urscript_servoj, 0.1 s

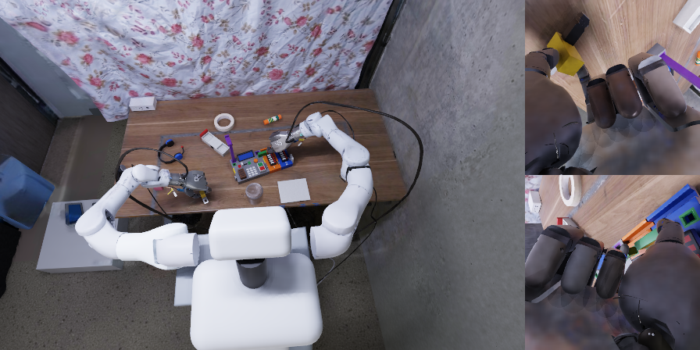R joints 15 -38 -93 -57 -112 24 -57, 630 -113 81, 60 21 -77, 24 -97 -8, 51, tips -50 -125 238, -50 -187 243, -20 -140 138, -1 -142 133, 16 -149 128. L joints 26 78 51 -98 74 -52 25, 390 255 54, 20 8 -98, 48 -88 2, 19, tips -82 147 212, -82 181 217, -43 152 124, -25 150 119, -8 162 111. Camera -192 -21 1305, 47 -1 -88, -6 -100 -1
servoj([0.2700, -0.6704, -1.6261, -0.9998, -1.9464, 0.4253, -0.9970]) # right
rq_move(117) # right
set_thumb([-0.050, -0.125, 0.238]) # right
set_index([-0.050, -0.187, 0.243]) # right
set_middle([-0.020, -0.140, 0.138]) # right
set_ring([-0.001, -0.142, 0.133]) # right
set_little([0.016, -0.149, 0.128]) # right
servoj([0.4498, 1.3687, 0.8956, -1.7161, 1.2993, -0.9122, 0.4336]) # left
rq_move(204) # left
set_thumb([-0.082, 0.147, 0.212]) # left
set_index([-0.082, 0.181, 0.217]) # left
set_middle([-0.043, 0.152, 0.124]) # left
set_ring([-0.025, 0.150, 0.119]) # left
set_little([-0.008, 0.162, 0.111]) # left

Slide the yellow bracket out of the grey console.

servoj([0.3008, -0.6694, -1.6871, -0.9981, -1.9005, 0.4016, -0.9924]) # right
rq_move(108) # right
set_index([-0.050, -0.186, 0.243]) # right
servoj([0.4816, 1.3243, 0.8159, -1.6811, 1.4053, -0.9934, 0.5095]) # left
rq_move(255) # left
